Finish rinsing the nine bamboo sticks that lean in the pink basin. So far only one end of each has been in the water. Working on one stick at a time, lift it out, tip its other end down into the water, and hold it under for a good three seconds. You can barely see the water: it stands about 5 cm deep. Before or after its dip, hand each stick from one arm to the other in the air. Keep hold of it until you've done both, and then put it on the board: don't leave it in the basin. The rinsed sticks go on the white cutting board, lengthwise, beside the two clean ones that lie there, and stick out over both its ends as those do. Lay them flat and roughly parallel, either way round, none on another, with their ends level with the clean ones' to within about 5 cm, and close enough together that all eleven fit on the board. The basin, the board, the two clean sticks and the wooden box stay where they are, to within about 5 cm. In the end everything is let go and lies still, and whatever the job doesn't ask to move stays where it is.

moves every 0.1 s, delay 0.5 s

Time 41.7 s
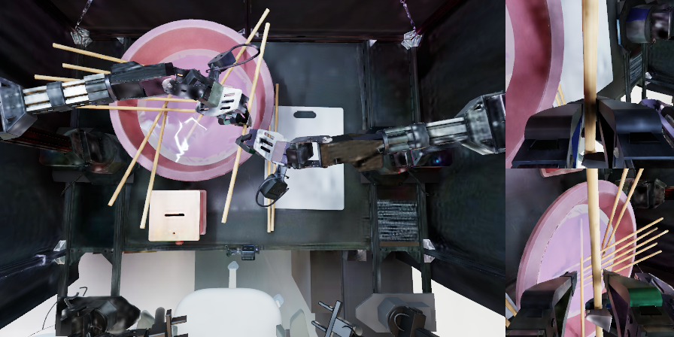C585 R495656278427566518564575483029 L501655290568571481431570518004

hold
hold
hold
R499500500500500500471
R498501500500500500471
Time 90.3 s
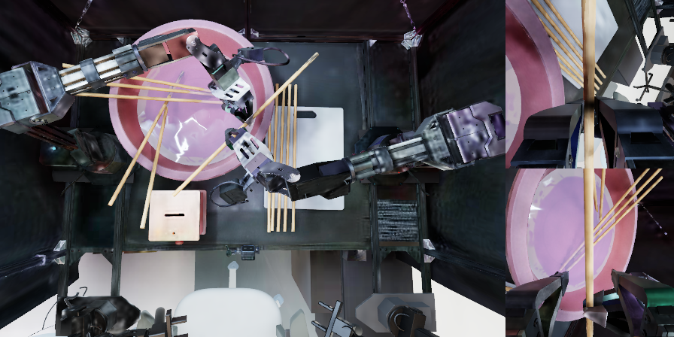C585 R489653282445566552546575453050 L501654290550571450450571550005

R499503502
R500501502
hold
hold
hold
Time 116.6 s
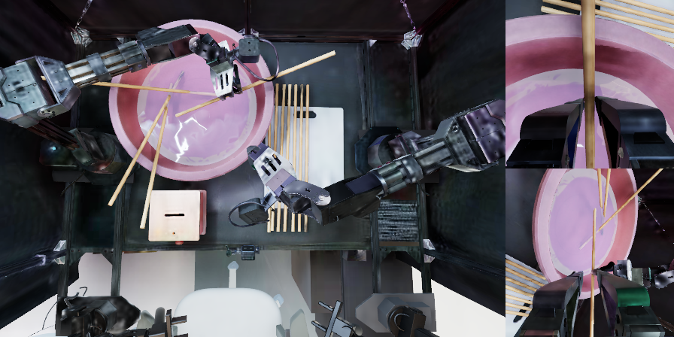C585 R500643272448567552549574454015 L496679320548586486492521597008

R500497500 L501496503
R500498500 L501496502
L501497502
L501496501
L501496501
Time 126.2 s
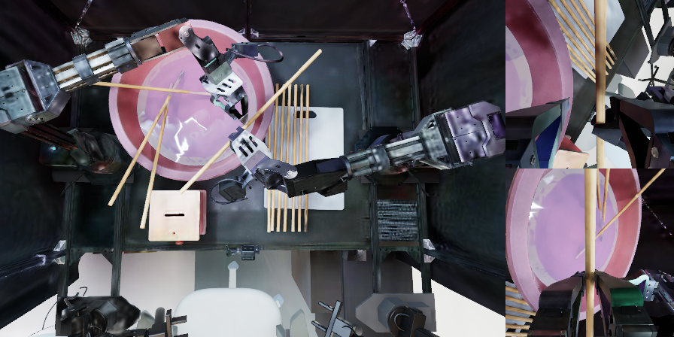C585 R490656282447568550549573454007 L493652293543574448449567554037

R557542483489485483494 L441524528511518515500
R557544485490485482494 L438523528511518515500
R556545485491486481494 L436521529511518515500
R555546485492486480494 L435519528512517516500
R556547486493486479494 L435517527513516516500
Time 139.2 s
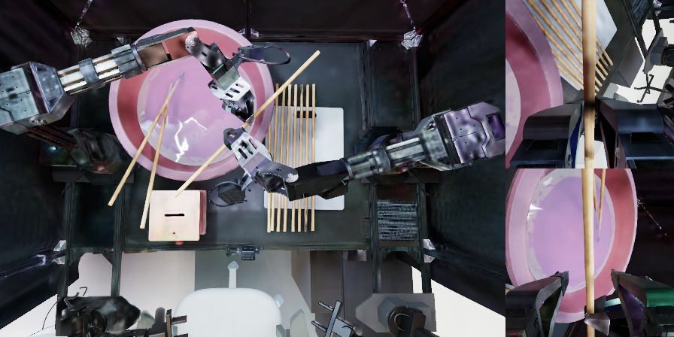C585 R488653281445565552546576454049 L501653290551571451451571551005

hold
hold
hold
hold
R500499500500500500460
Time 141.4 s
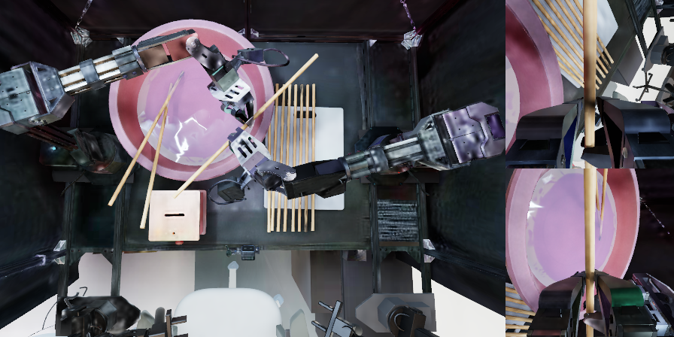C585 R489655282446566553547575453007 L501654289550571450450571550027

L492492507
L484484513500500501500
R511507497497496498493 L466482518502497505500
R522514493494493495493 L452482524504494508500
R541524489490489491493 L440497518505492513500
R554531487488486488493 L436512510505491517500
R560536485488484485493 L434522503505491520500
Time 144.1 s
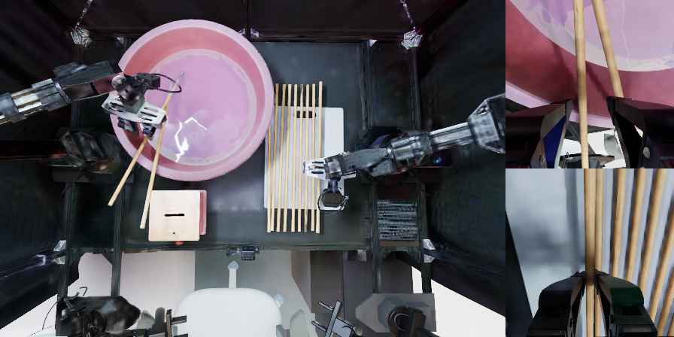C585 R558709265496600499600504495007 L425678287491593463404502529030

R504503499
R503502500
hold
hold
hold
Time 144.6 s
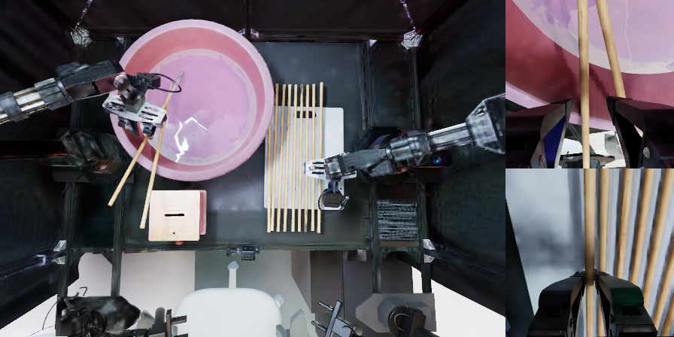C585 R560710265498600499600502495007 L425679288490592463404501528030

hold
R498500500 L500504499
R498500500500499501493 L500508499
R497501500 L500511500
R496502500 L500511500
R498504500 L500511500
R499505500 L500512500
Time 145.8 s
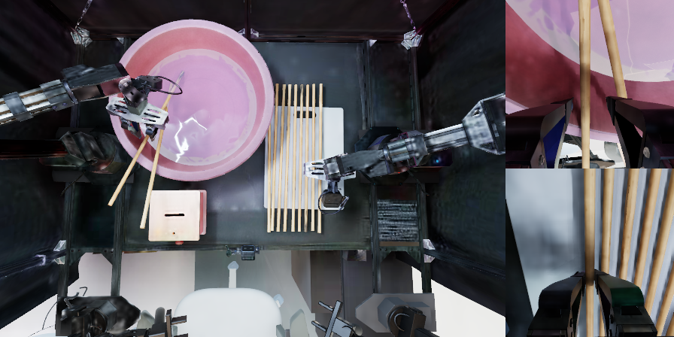C585 R560712265499600499600501496007 L425684288489592463404500527030

hold
hold
hold
hold
R500499501500499500514 L500500500500500500470
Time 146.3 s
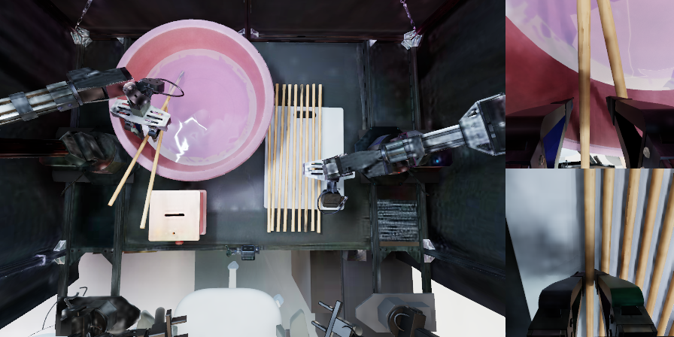C585 R560713265499600499600501496007 L425688288489592463404500527030

R499498500500499500507 L500500500500500500470
R499495500 L500500500500500500483
R499493500
R497488500
R494483499500501502500
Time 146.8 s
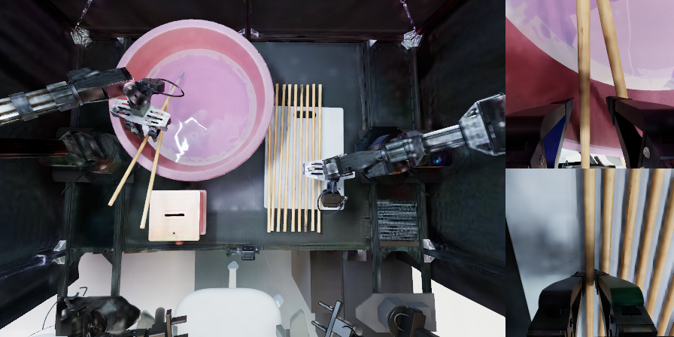C585 R560714265499600499600501496008 L425688288489592463404500528023

R486470499501503505500 L504490502503500499496
R479459500502505508500 L507480504506500498496
R467450500504508513500 L518465510511502493496
R457445499506511517500 L527455515515504490496
R449444499508512520500 L540452523516507487496
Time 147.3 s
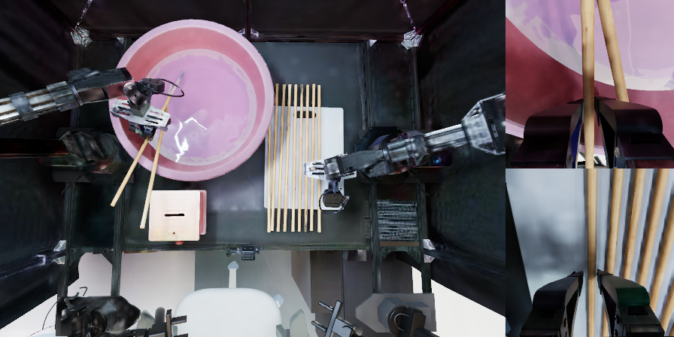C585 R561712265500600499600500497014 L425688288489592463404500528005

R445445499509513521500 L549452529516509484496
R444444500509513521500 L556460535514511482496
R446444500508514521500 L560467538513512481496
R448442501507515521500 L564476539513512481496
R449440501507515520500 L566482540514511481496
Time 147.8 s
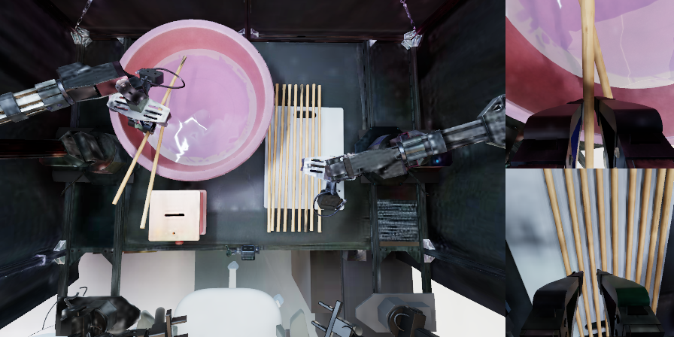C585 R550695266486599506598515485014 L430678292494597475405502530005

R449439501506516520500 L565494539515511481496
R450438502506516521500 L564504539517511481496
R451438505506517521500 L554519532518512481496
R451438508507517520500 L545530526518513481496
R457447509508515517500 L531535516516513483496
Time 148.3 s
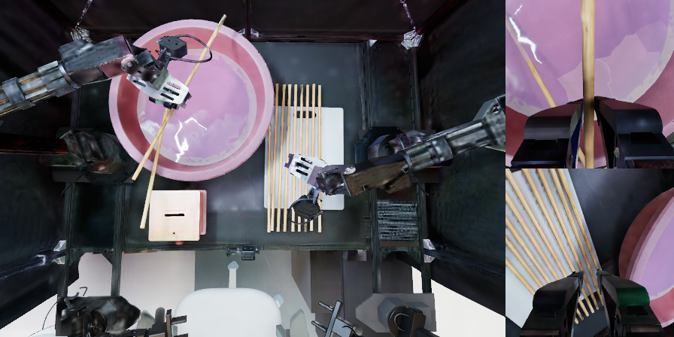C585 R526670267460588526581547465014 L456665308518598494415518550005

R463456510508512514500 L521534510513512486496
R478470506504507510500 L513526506509509489496
R490481502501503506500 L509519504507506491496
R496486500500502505500 L505508504504502494496
R497488500500501504500 L503500503502500496496
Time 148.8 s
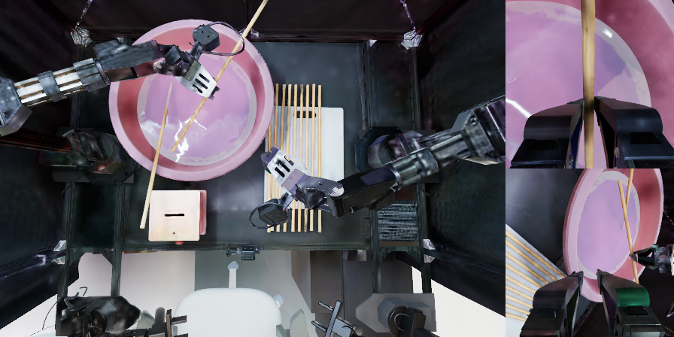C585 R506648270449572547556569454014 L477676322542590512432522570005

R498488500499501504500 L502496503
R498489499499501504500 L502495502
R499491499499500503500 L502494503
R500493499 L502494502
R500495499 L502495502
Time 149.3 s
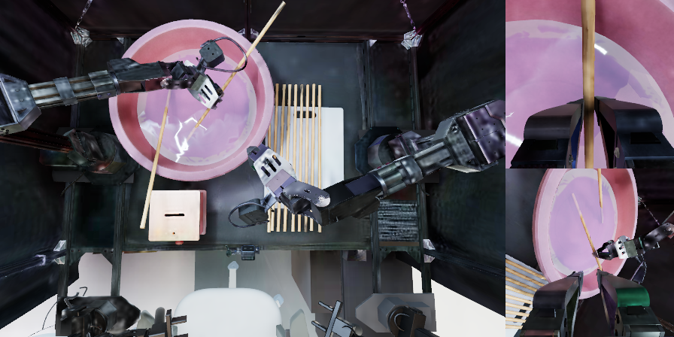C585 R500643272448567553549574454014 L480686323552584515441522578005

R500496499 L502495501
R501497499 L502496501
L502496501
L501497500
L500497500
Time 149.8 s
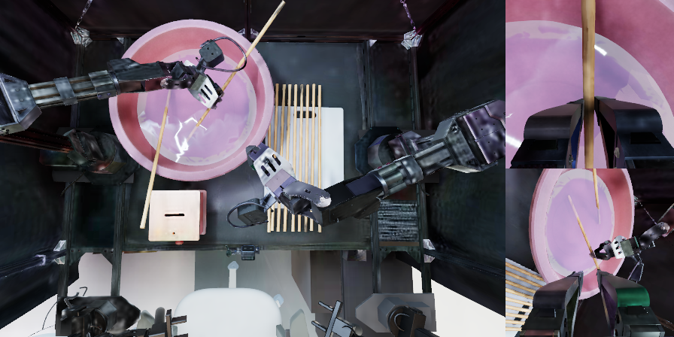C585 R500642272447566553547575453014 L480685323552584516441522578005

L501497500
hold
hold
hold
hold
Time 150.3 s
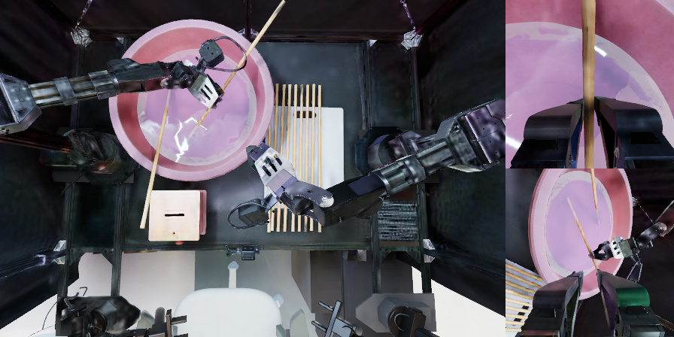C585 R500641271446566552547575453014 L480685323553584516441522578005

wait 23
R500501500500501500536 L499490495495502500496
R500500500500500500536 L498480490490504501496
R500500500500500500523 L501467482483505502496
L504460476478506502496
L517459467475507502496
L527463462474507502496
R494507506 L533470454473506503496
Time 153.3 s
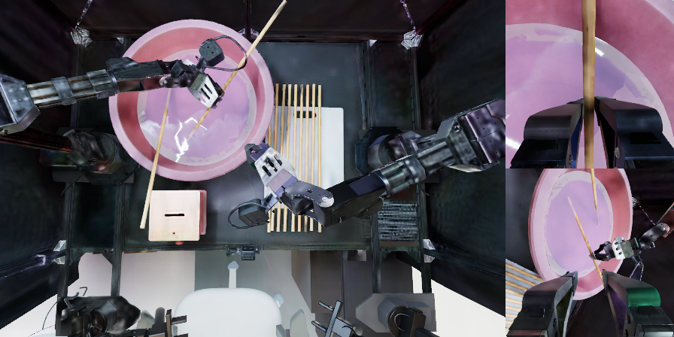C585 R500641271446566552547575453045 L481682321553584511443526578005

R488515512 L536473448472506503496
R481523519 L532477448475505502496
R479529524 L527481452478503501496
R479529523 L519486463483502501496
R481527521 L515491470486502501496
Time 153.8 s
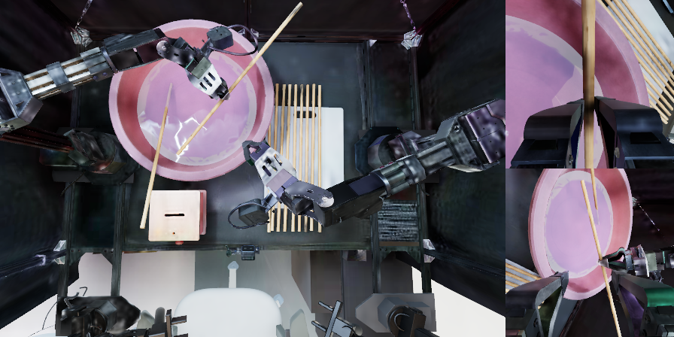C585 R500641271446566552547575454050 L487665311552583481448549570005

R484523516 L509496482492502501496
R488518513 L504501490496501501496
R493512509 L501503494
R496508505 L501503495
R498505503 L501502495
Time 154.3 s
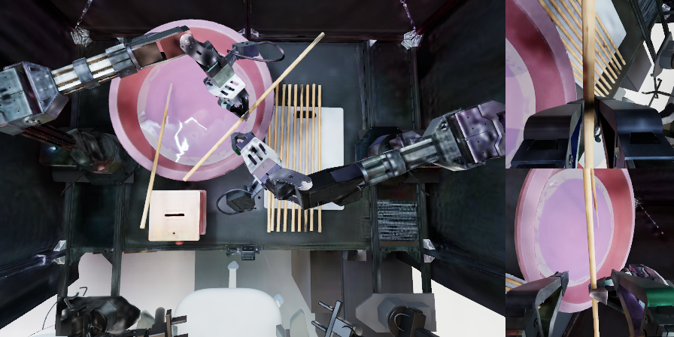C585 R492650279445566552547575454050 L500654292551572453450569552005

R499505503 L501503495
R499504502 L500503496
R499504503 L500502498
R499503502
R499502501
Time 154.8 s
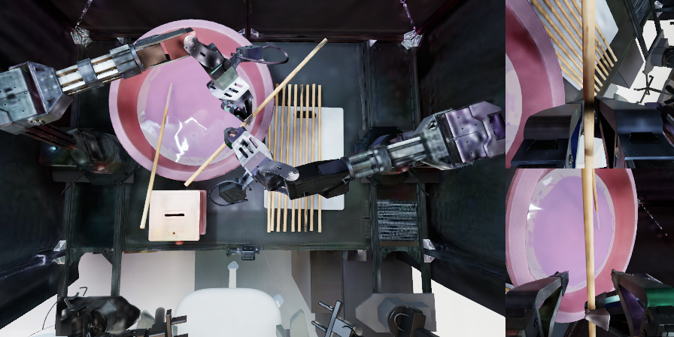C585 R489653282445566552547575454050 L501654290551571451450571550005

hold
hold
hold
hold
R500500500500500500460
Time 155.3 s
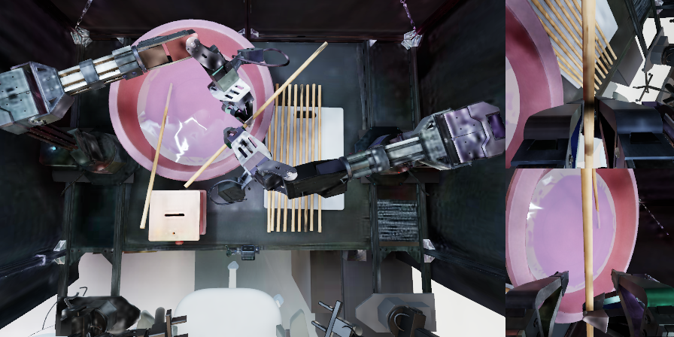C585 R489654282446566552547575454050 L501654289550571450450571550005

R500501500500500500460
R500500500500500500464
R500500500500500500483
R500499500500500500493
R500500501500500500493
R500500500500500500493
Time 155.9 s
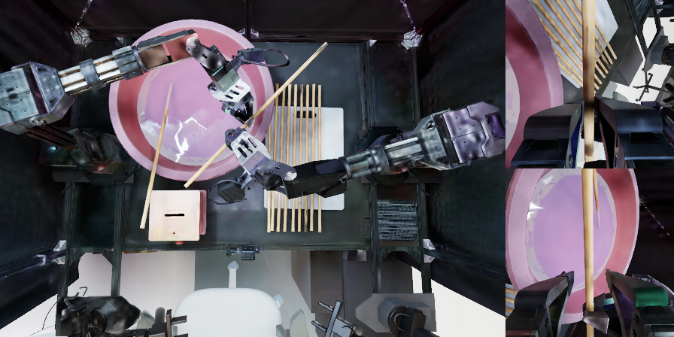C585 R488654282446566552547575454027 L501654289550571450450571550005

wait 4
L500501500500500500534
L500500500500500500534
L500500500500500500525
L500501500500500500506
hold
hold
hold
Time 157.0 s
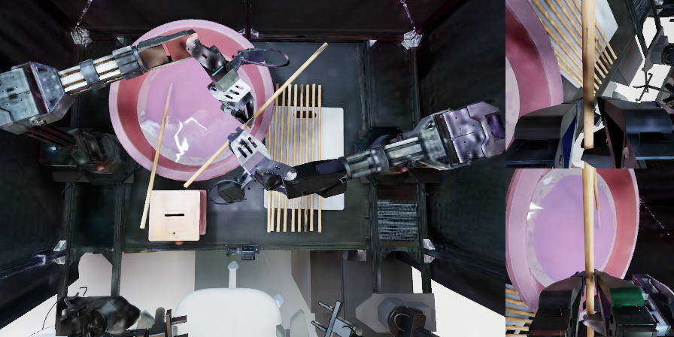C585 R488654282446566552547575453007 L501654289550571450450571550031

L491492506500500501500
L483485513500499502500
R512508496499498497494 L466484519500494506500
R524515491497496495494 L453484524501488509500
R542524484493492490494 L443501516501484514500
R554528477491488488494 L441518508500482518500
R562532472489485485494 L440529500499483521500
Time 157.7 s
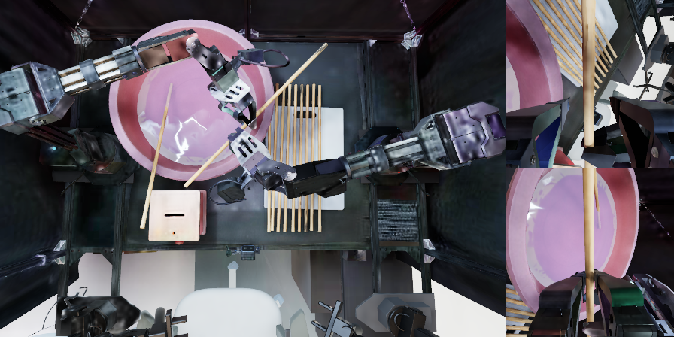C585 R488654282446566552547575453007 L499654289547571448449570550037

R564535470489483484494 L440532496499483522500
R565535471489483483494 L437533493499485523500
R565536471489483482494 L434533489499487524500
R565537471490483481494 L434532486499489526500
R565538472490482481494 L435531483498489526500
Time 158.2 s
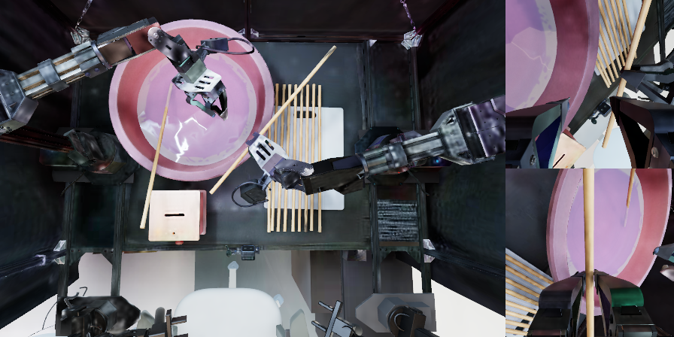C585 R506667278452578540564562454007 L478655294542581458426557536037

R566539472491482480494 L440527482497488526500
R566539472492483479494 L445522482497487525500
R565542472493482480494 L457523486497488520500
R564544473493482480494 L467524490497490516500
R551546477493486484494 L479525494498493511500
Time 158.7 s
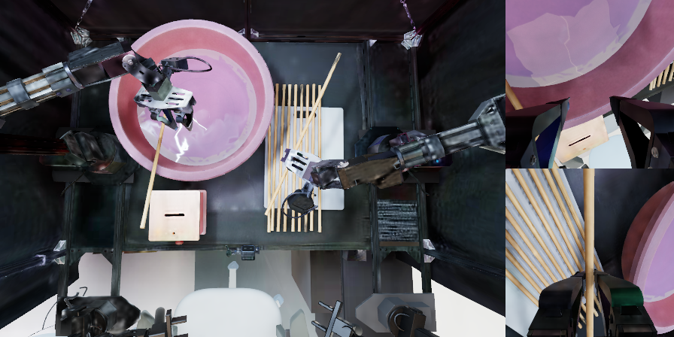C585 R534682267469593517588536467007 L451668288520590462406528518037

R539546482494489488494 L487524497499496507500
R524539489496493492494 L492517499500498505500
R514532494498496495494 L494511499500499504500
R509520496499498497494 L494507500499499504500
R507511497 L494507499499499504500
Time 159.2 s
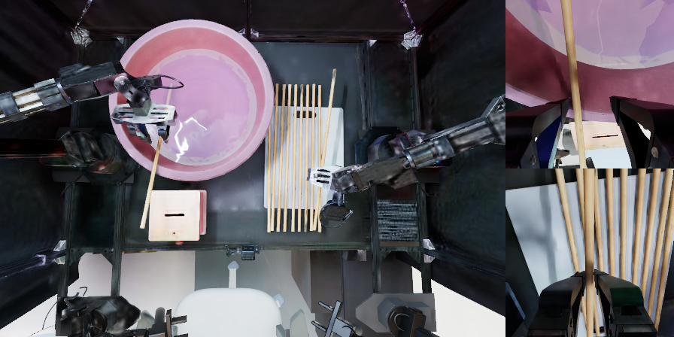C585 R558698258491599504599510488007 L436675282504591460400505503037

R506505498 L494506499499499504500
R506504498500499497494 L495506499499499504500
R506504498500499497494 L496504500499499503500
R505503499 L497503500
R503502499 L498501500
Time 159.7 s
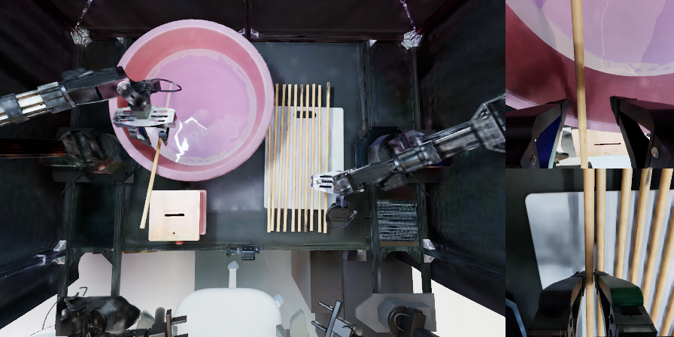C585 R564710255497600499600503494007 L435679282503592460400504501037

hold
hold
hold
hold
L500504501
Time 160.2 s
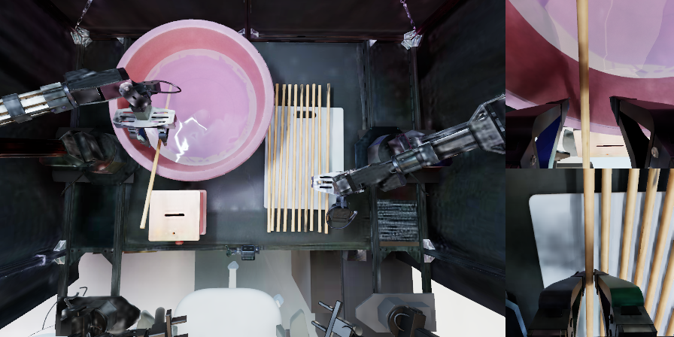C585 R566711255499600499600501495007 L434680282500591459400501501037

R498500500 L501508500
R497501500500499500494 L501511501
R497502500 L501512500
R497503500 L501512501
R497504500 L501512500
R497504500 L501512500
R498504501 L501513500
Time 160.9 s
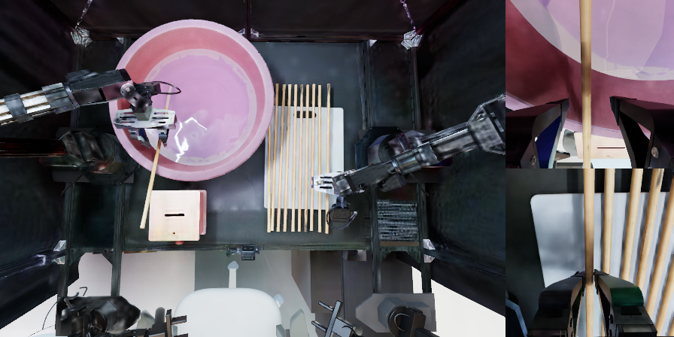C585 R566712255500600499600500496007 L433682282500591459400500500037

R499503501 L501509500
R499502501 L500505500
hold
hold
hold
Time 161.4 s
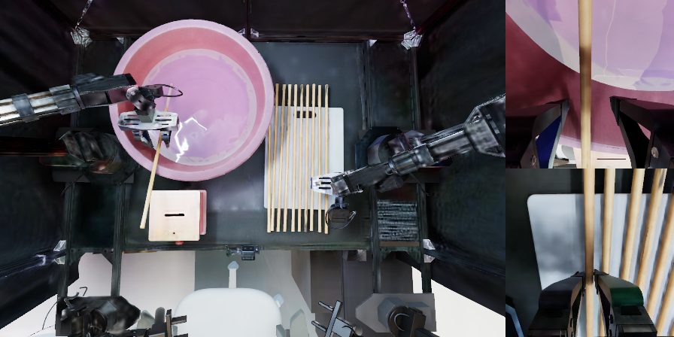C585 R565713254500600499600500497007 L433687282500591459400500500037

hold
R499499501500500501514 L501500500500500500463
R500497501500500500507 L501500500500500500463
R500495501 L501500500500500500477
R499492501
R497486501500500502500
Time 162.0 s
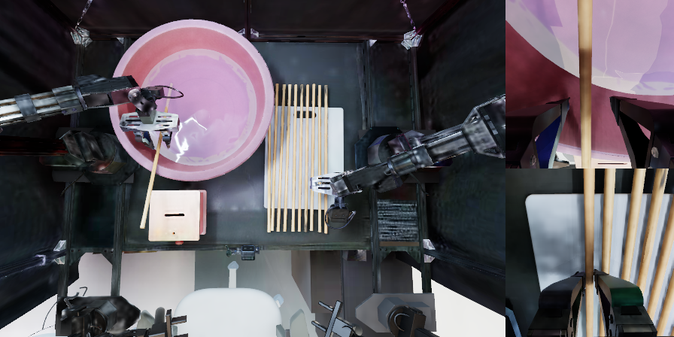C585 R565714254500600499600500497007 L433689282500591459400500500037

R495481501
R488468507499499506500 L503490506504500500496
R483457512499498510500 L507481512507500500496
R472446524499496517500 L513466523513501500496
R465442533500494522500 L516456532517502499496
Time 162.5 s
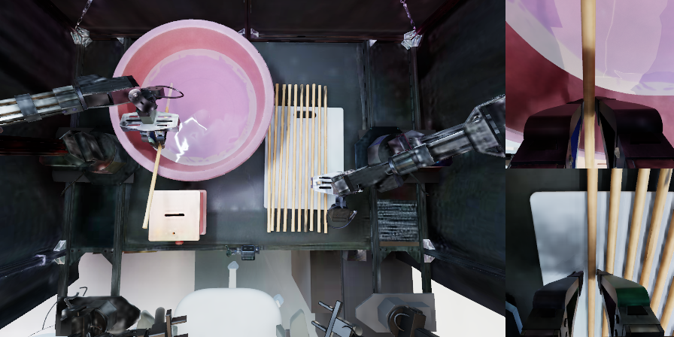C585 R566713255501600500600499497014 L433689282500591459400500500005

R460440539500493525500 L518449544521503497496
R459439541499494526500 L519446553522503496496
R460437540498494525500 L520451561524503495496
R461436538497495525500 L521457567524502496496
R463434536496496524500 L527473572524501498496
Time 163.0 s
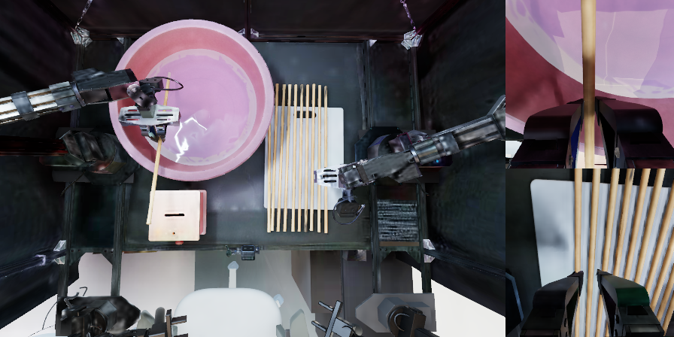C585 R559695262484599498599516504014 L436681289498595470400498499005

R464432536495496523500 L531485574525499501496
R465431535494496522500 L534506568527498502496
R465430535493496522500 L534520562529497502496
R470440529493496519500 L528531542527499499496
R474448524494497516500 L522536524525502498496
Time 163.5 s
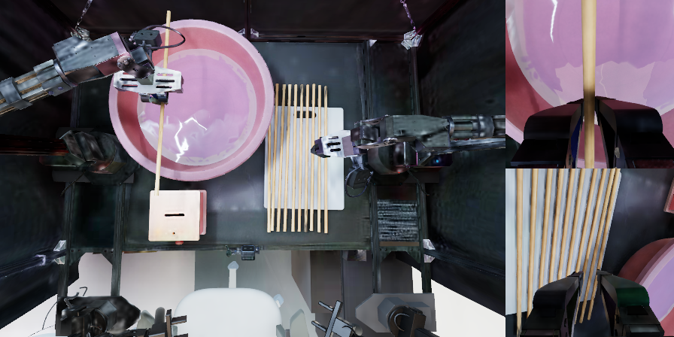C585 R545673278454589493587546515014 L444664311501600499400501503005

R484467512496498510500 L513533511519503498496
R491482504497499505500 L508526504515504499496
R495491500 L504513502509503499496
R496493500 L503503501505503499496
R497493501 L502498500503502500496
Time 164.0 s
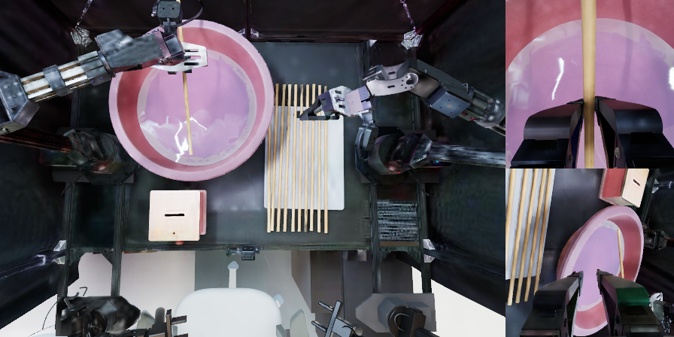C585 R531646293431570483568571518014 L455672337497593536400498497005

R498493501 L502497500
R498496501 L502497499
R499498501 L502497499
L501497499
L500498500
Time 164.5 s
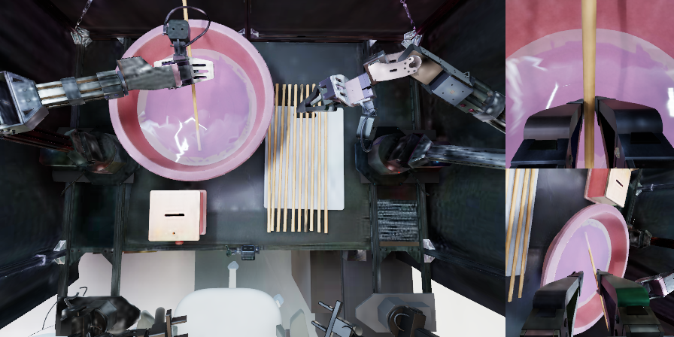C585 R529642294428566479563575518014 L458681339499587549400499499005

L500498500
L500498500
L500498500
hold
hold
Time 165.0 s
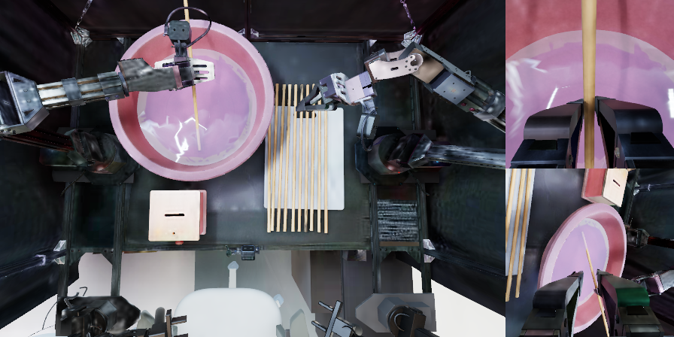C585 R528640295427565479563576517014 L458681339499586550400499500005

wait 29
R500500500500500500536 L505487499496501497496
R500499500500500500536 L510475498491501495496
R500500500500500500523 L520458496486500490496
R500499500500500500505 L525447495482498487496
L534445488482496483496
L540448481483495480496
L547465471487493479496
